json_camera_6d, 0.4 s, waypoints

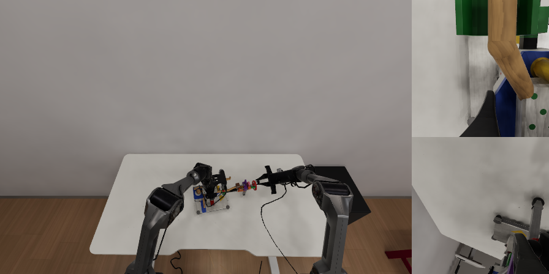R 288 244 1002, -69 33 65, 13 93 -33, 15. L 30 281 956, 18 63 76, 15 74 -65, 64. Camera 1019, -2 -67 -75
{"right": {"position": [0.288, 0.244, 1.002], "rotation": [0.713, 0.145, 0.686, 0.130, 0.934, -0.333], "gripper": 0.015}, "left": {"position": [0.030, 0.281, 0.956], "rotation": [0.972, -0.234, -0.036, 0.155, 0.742, -0.652], "gripper": 0.064}}

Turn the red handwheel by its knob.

{"right": {"position": [0.289, 0.259, 1.006], "rotation": [0.713, 0.163, 0.682, 0.136, 0.922, -0.363], "gripper": 0.012}, "left": {"position": [0.030, 0.281, 0.956], "rotation": [0.971, -0.236, -0.034, 0.157, 0.741, -0.652], "gripper": 0.022}}
